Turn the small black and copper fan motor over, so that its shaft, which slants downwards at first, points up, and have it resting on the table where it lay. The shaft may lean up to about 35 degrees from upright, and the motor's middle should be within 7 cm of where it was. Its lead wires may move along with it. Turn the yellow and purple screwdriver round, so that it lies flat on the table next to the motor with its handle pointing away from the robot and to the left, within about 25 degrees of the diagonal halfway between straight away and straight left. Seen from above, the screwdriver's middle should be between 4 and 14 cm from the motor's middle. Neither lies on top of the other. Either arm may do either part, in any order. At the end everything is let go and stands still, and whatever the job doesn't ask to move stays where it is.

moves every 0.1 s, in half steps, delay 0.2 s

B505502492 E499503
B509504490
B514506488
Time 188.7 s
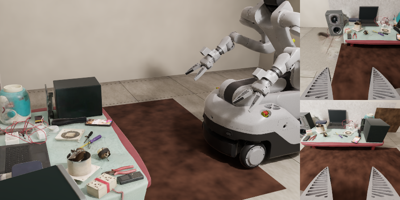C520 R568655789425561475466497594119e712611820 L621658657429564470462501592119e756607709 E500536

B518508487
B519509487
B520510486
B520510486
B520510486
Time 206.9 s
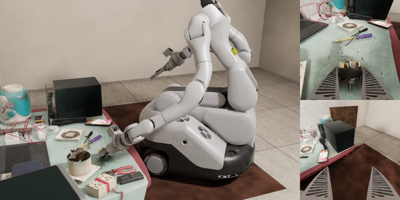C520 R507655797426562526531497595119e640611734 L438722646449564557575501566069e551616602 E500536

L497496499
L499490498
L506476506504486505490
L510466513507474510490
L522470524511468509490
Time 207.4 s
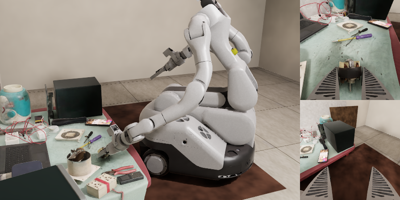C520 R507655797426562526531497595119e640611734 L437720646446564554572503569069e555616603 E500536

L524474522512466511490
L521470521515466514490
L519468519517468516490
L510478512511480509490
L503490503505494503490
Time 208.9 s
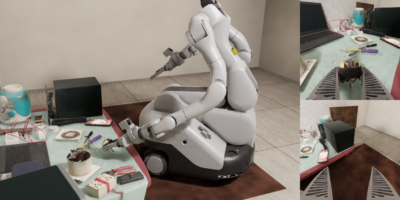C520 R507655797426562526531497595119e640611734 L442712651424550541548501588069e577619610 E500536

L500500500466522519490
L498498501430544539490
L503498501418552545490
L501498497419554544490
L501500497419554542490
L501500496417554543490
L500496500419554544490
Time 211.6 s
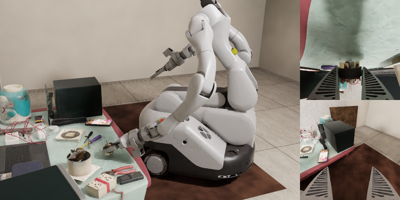C520 R507655797426562526531497595119e640611734 L442716650424551540453500412069e549604591 E500536

L499500511
L499500511
L499500509
L499500511
L499502511
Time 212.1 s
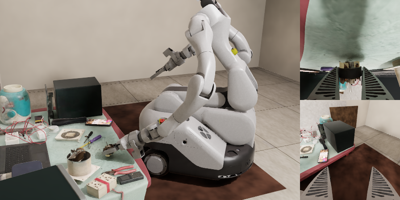C520 R507655797426562526531497595119e639611734 L442718650424551540453500412069e549605592 E500536

L499502511
L499498509
L499498511
L499500511
L501502510
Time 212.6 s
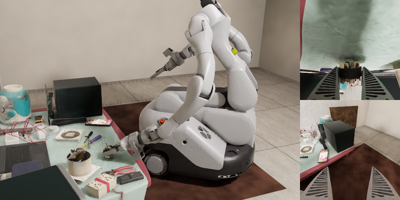C520 R507655797426562526531497595119e639611734 L442720650424550540453500412069e549607593 E500536

L500500500500500500490
L500500500
hold
hold
hold
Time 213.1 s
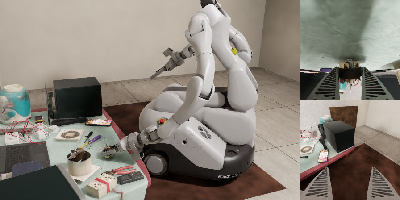C520 R507655797426562526531497595119e639611734 L441720651423550541453500412069e548607594 E500536

L503500501500500500521
L503500501500500500521
L503500501500500500520
L501500502501500502505
hold
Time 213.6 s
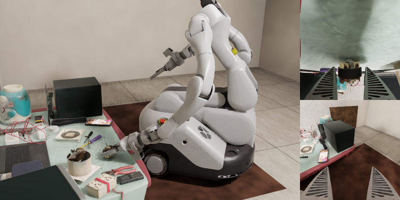C520 R507655797426562526531497595119e639611734 L441720651423550540453500412088e548607594 E500536

hold
L499496504
L504468501
L511440496
L516438497
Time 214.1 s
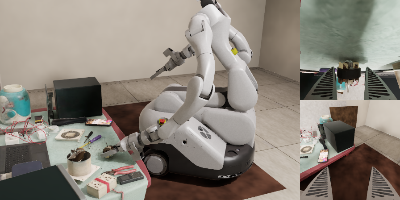C520 R507655797426562526531497595119e639611734 L441717651423549541453500412088e549605592 E500536

L518448505
L507462517500500494500
L500476527503498491500
L492488530505494488500
L491494524505492488500
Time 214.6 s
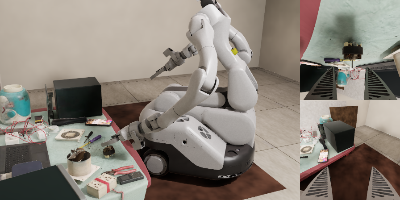C520 R507655797426562526531497595119e639611734 L442704655424550541454502411088e549596586 E500536

L489494524505494488500
L487494525507494487500
L484492524507492487500
L484494524505492488500
L485496526505492488500
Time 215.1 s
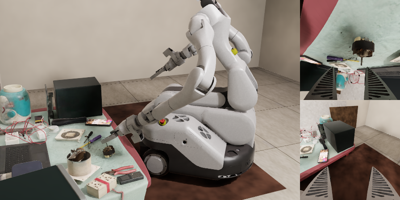C520 R507655797426562526531497595119e639611734 L440703661428557539460512409088e546595585 E500536

L483496526507490487500
L484496528508490487500
L488498523505492490500
L488498521505492490500
L487500525508490485500
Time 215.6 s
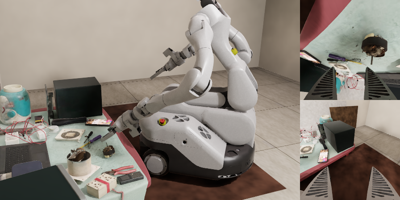C520 R507655797426562526531497595119e639611734 L437703667431563536469519407089e543596587 E500536

L486500528508488485500
L486496528507490487500
L488498529508488485500
L486500529507486483500
L485500532507486483500
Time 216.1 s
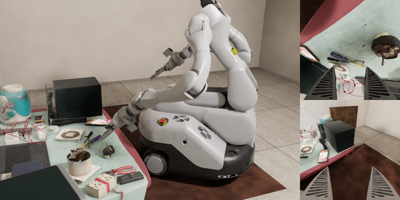C520 R507655797426562526531497595119e640611734 L434703673436570533481528406089e540600590 E500536

L487498525507490487500
L488498523507488487500
L491504524507484483500
L488502529507484481500
L486500529507482481492
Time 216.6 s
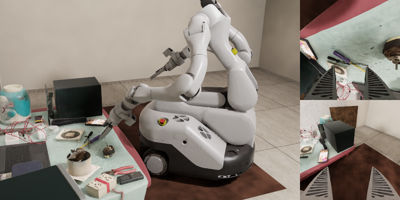C520 R507655797426562526531497595119e640611734 L432704679443576530497535406089e535605596 E500536

L485500532509480481492
L488500529507484483495
L487500527505482482494
L488502529505478477494
L487498527506484486500
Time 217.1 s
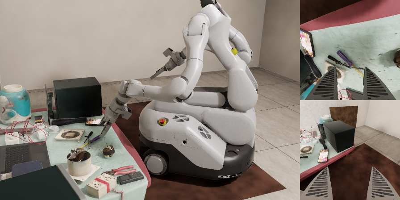C520 R507655797426562526531497595119e640611734 L430705684452584525518537409078e529612605 E500536

L487498525506482486493
L491504524505474477493
L487502531507470475491
L485500532505470477494
L488500529504470478491
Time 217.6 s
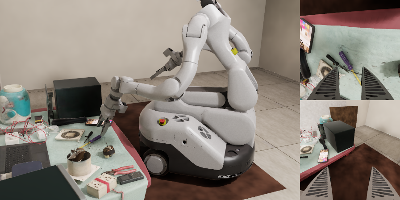C520 R507655797426562526531497595119e640611734 L427706689464591519543534416065e521616616 E500536

L490502528504468478493
L493500523504480486500e462486526
L495500523502482487494e457480524
L486504502498474482494
L490500507500480487500
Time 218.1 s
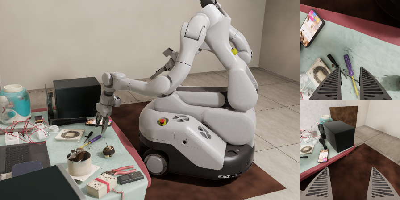C520 R507655797426562526531497595119e640611734 L426708694475596513565526429053e511615627 E500536

L482496497497478490493
L494506502497476484493e438448517
L478496490497478490500
L477494493499488498500
L494506502
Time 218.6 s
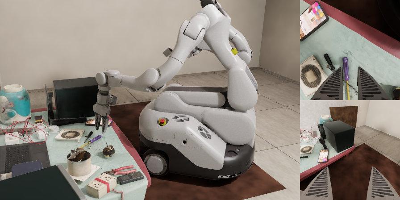C520 R507655797426562526531497595119e639611734 L425710695485599508580517442043e499607632 E500536

L500510506501498497500e482480503
L500508508e478476503
L487502492500496500500
L490504495
L498508501499496498500
